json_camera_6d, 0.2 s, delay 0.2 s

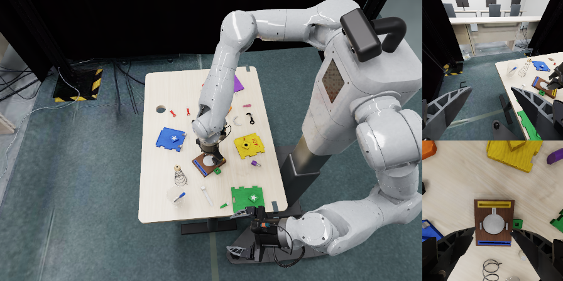R -12 69 1135, 0 49 87, 61 69 -39, 74. L 64 274 801, -79 18 59, 17 -85 49, 79. Camera 1071, 0 -50 -86
{"right": {"position": [-0.012, 0.069, 1.135], "rotation": [0.793, -0.530, 0.300, 0.609, 0.689, -0.393], "gripper": 0.074}, "left": {"position": [0.064, 0.274, 0.801], "rotation": [-0.589, -0.486, -0.645, 0.168, -0.855, 0.491], "gripper": 0.079}}

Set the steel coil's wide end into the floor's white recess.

{"right": {"position": [-0.035, 0.046, 1.054], "rotation": [0.872, -0.416, 0.259, 0.490, 0.768, -0.412], "gripper": 0.033}, "left": {"position": [0.064, 0.274, 0.801], "rotation": [-0.589, -0.486, -0.645, 0.168, -0.855, 0.491], "gripper": 0.079}}
